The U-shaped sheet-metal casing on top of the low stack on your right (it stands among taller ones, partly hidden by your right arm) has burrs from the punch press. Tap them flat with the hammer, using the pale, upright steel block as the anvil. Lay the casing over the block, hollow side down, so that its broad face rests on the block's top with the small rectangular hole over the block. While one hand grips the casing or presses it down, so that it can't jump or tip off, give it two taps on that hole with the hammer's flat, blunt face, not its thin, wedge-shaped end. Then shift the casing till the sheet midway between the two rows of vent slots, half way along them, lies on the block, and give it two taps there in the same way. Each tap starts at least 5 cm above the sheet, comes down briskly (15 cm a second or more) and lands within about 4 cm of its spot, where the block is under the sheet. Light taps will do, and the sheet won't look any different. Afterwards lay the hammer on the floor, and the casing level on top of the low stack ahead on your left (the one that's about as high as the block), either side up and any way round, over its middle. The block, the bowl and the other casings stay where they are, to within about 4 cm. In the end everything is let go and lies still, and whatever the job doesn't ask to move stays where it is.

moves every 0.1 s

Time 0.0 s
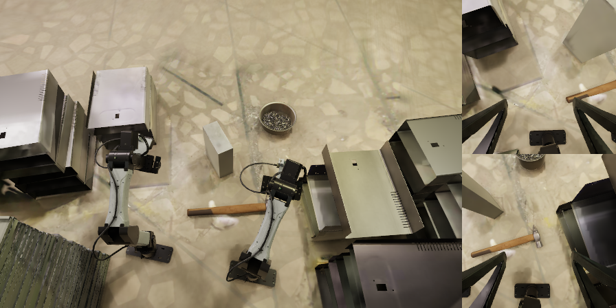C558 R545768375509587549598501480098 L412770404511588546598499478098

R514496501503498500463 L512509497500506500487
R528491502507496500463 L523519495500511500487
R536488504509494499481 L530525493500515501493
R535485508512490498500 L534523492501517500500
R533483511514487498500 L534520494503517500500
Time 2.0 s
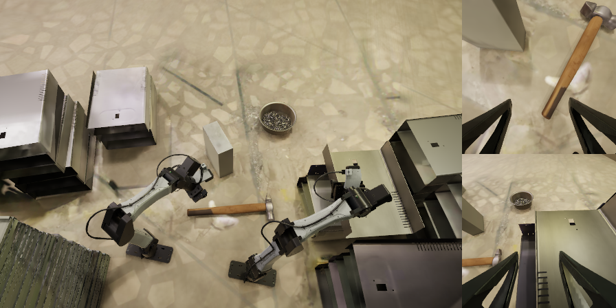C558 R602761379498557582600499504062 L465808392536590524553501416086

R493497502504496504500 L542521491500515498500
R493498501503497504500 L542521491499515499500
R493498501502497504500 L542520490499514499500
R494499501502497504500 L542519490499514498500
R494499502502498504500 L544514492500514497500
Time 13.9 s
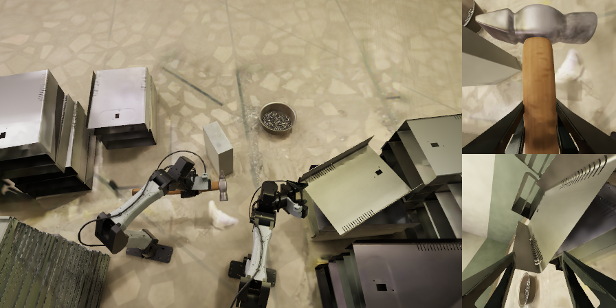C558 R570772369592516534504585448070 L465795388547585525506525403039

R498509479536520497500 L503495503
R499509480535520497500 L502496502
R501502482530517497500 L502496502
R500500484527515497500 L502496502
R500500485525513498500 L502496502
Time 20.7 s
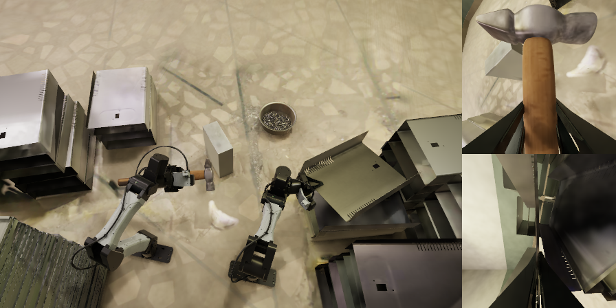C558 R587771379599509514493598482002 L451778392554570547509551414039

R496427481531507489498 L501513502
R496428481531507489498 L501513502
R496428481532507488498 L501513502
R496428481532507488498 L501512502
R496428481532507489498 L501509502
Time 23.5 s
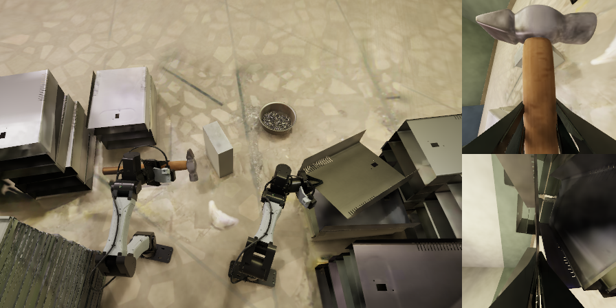C558 R587769379598511515493597478002 L434770400556554562511570429039

R497421478536509488498 L506492499500503498490
R497422478536509488498 L506493499500503498490
R496422478536509488498 L506493499500503497490
R497422478536509488498 L506493499500502497490
R497422478536509488498 L506493499499502497490
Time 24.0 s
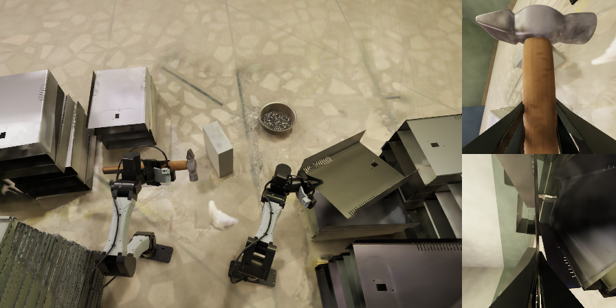C558 R587769379598511515492597478002 L435769400557554562510571430039

R497422478536509488498 L505494499499502498490
R497422478536509488498 L505494498499502498490
R497422478536509488498 L505494498499502498490
R500500500500500500498 L500500500500500500490
R500500500500500500497
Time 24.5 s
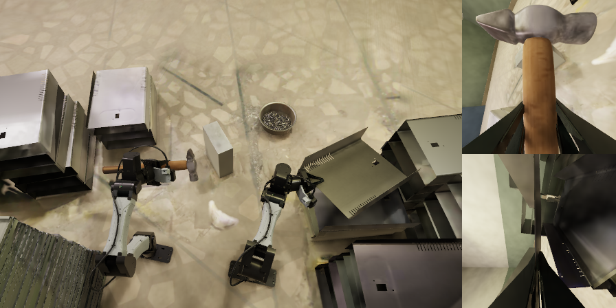C558 R586765379598510516494598480003 L435769400557553563510571430039

R501507502
R502502503
R502499504504500498497
R502499504504500498497 L500502500
R502496503505501498497 L491494507503500498490
R502493502507501498497 L482486514507501497490
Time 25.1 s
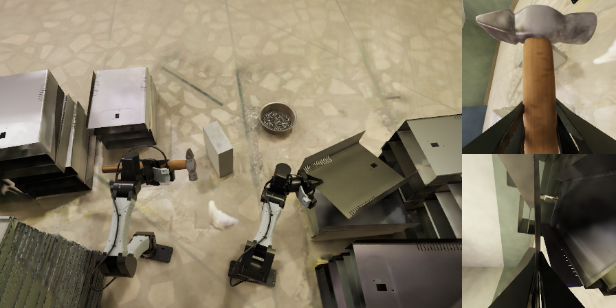C558 R586766378598511515492597477003 L433768401556552564511573432039

R502489501508502497497 L475479521511502496490
R502486500509502497497 L477474526513504496490
R502483499510503496497 L482469527515507496490
R501479498512503496497 L485463526517509495490
R501475497513504495497 L487462526518510495490
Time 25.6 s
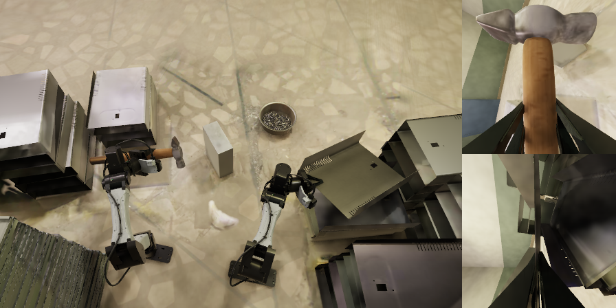C558 R586766378598511515492597477003 L419763413555541573515581443039

R501472496515504495497 L488463527517510494490
R501467495517505494497 L489467529516509494490
R501463493519506493497 L488469531514509494490
R501459492521506492497 L487471532513507495490
R501454490523507492497 L486471533512506495490
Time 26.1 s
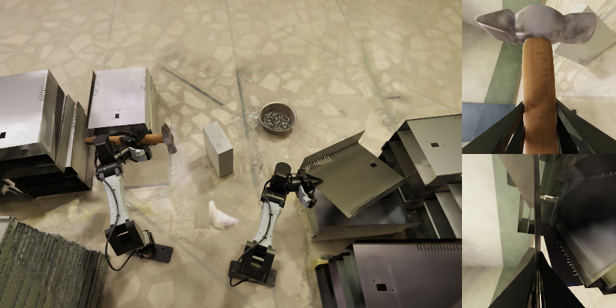C558 R586765379598512516492597477003 L411754426560524576515590459039

R501449489525508491497 L487473534511505494490
R501446487527509490497 L487475535509505494490
R501446486528509490497 L487478538508504494490
R501447485528509490497 L487480538507502494490
R501450487527508491497 L490485527503500495490
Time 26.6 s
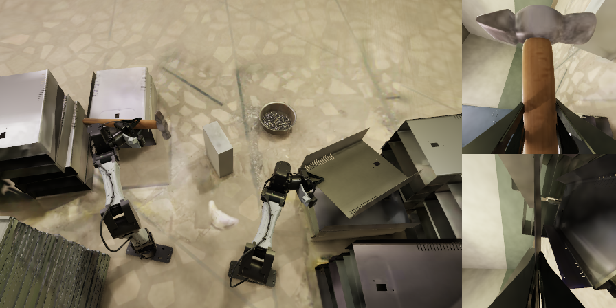C558 R586761378599509513494598481003 L406748440566510575516595472039

R501454488526507491497 L491486524502499495490
R501458490525506492497 L491486523501499495490
R501461491524505492497 L490487524501499495490
R501463492523505492497 L489491524500497495490
R500463493523504492497 L489495522498496495490
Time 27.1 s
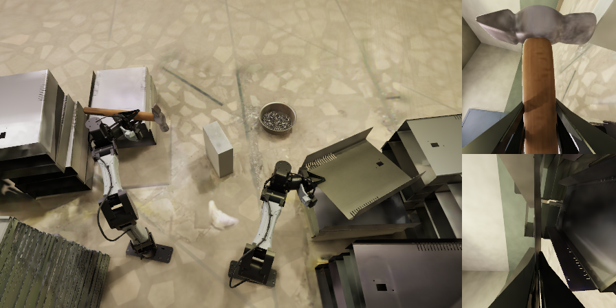C558 R586759377599508512494598483003 L404745447570503572516597480039

R501463493523504492497 L489496520497495495490
R501464493523504493497 L489495519496494496490
R500464493523504493497 L489496517495493496490
R500464493523504493497 L489497517495493495490
R501464493523504493497 L489499518495493495490
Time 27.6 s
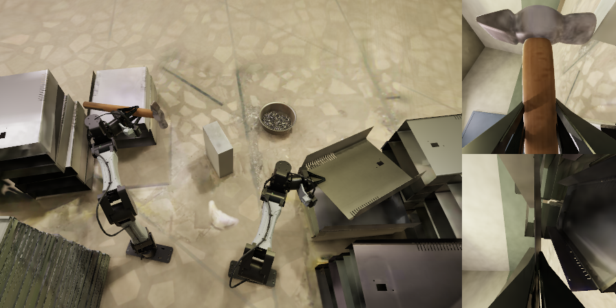C558 R586758377599507512495598483003 L403742450571500570516597483039

R501464493523504493497 L488501519494492494490
R500464493523504493497 L488502518493492494490
R500464493523504493497 L489502516493491494490
R501464493523504493497 L490501514493491495490
R501464493522504493497 L490500513493491495490
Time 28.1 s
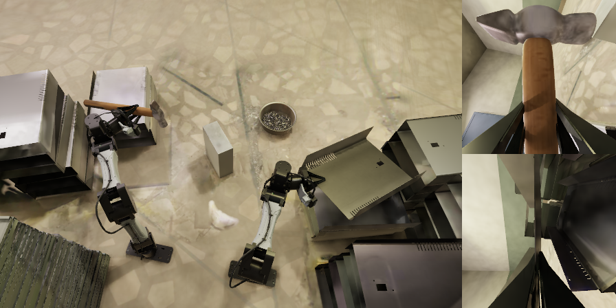C558 R586758377599507512495598483003 L403742452572499569516597484039

R500464493523504493497 L490501513492491495490
R500464493523504493497 L490502513492491495490
R500464493523504493497 L489502513492491495490
R501464493523504493497 L489504514492490495490
R500464493523504493497 L489504514491490495490
